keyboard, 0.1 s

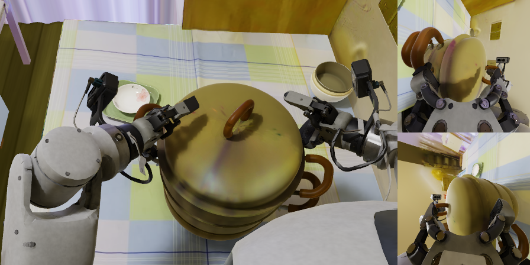R 226 559 420, -72 36 59, 47 88 4, 121. L 12 563 387, 61 45 65, 52 -85 11, 121. Camera 852, 8 83 55, 100 -10 0

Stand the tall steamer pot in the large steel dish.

R> d6 r4 w1 L> a6 r4 s1 x1
